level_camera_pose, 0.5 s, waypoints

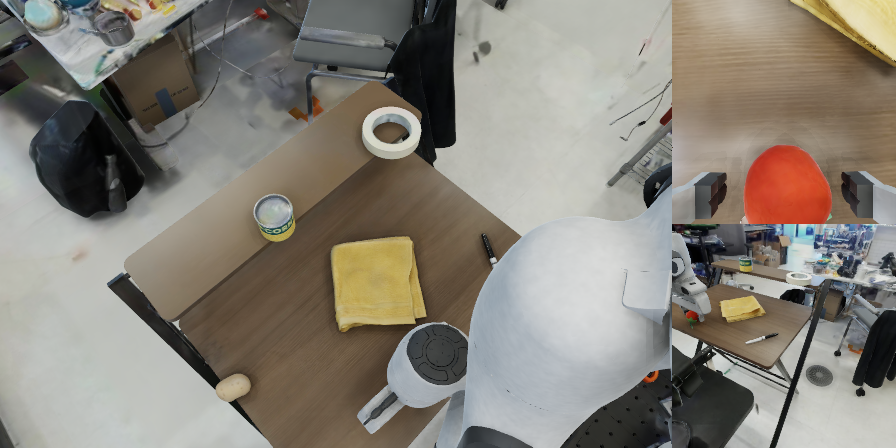R 112 783 93, 0 100 0, 77 0 63, 77. Camera 812, -1 89 46, 100 1 0
R528696273500600500577500563077

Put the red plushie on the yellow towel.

R528696273500600500577500563058
